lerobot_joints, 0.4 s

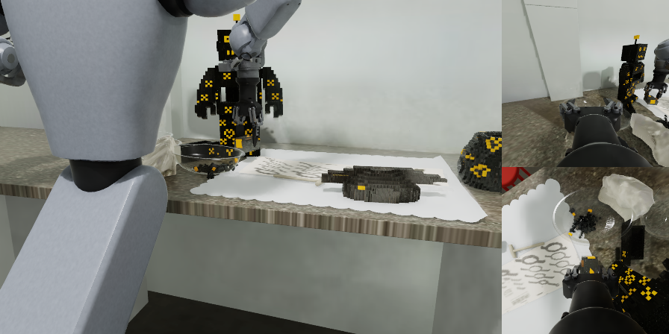R joints -128 -68 76 88 20 10 -61, 497 -120 64, 0 0 -100, 48 88 0, 56. L joints 100 -62 -73 -135 -40 35 22, 416 330 221, 92 -26 -29, -27 -96 -1, 90. Camera -607 -448 270, 93 27 -24, 28 -96 0
{"right_j1.pos": -127.7, "right_j2.pos": -67.6, "right_j3.pos": 75.7, "right_j4.pos": 87.7, "right_j5.pos": 19.5, "right_j6.pos": 10.2, "right_j7.pos": -60.7, "right_grip.pos": 62, "left_j1.pos": 100.1, "left_j2.pos": -61.5, "left_j3.pos": -73.0, "left_j4.pos": -135.4, "left_j5.pos": -39.8, "left_j6.pos": 34.7, "left_j7.pos": 22.3, "left_grip.pos": 100}

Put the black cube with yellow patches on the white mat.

{"right_j1.pos": -127.0, "right_j2.pos": -63.9, "right_j3.pos": 74.1, "right_j4.pos": 87.2, "right_j5.pos": 20.7, "right_j6.pos": 8.5, "right_j7.pos": -61.4, "right_grip.pos": 44, "left_j1.pos": 100.1, "left_j2.pos": -61.5, "left_j3.pos": -73.0, "left_j4.pos": -135.4, "left_j5.pos": -39.8, "left_j6.pos": 34.7, "left_j7.pos": 22.3, "left_grip.pos": 100}
